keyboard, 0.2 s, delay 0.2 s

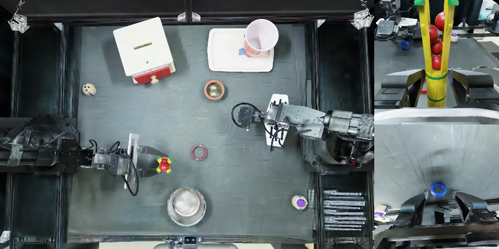R 277 815 64, 20 98 -2, 15 -1 99, 61. L -73 716 -55, 98 17 -9, -9 0 -100, 29. Camera 849, -1 100 8, 100 1 0

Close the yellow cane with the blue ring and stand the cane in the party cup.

R> f5 L> x29
